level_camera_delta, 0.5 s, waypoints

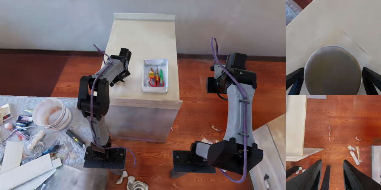R 325 609 425, 3 88 48, 100 -1 -5, 32. L -161 746 584, -32 89 34, 74 1 67, 85. Camera 1071, 0 85 53, 100 0 0

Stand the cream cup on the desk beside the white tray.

R500500500500500500501 L499435498503500501501
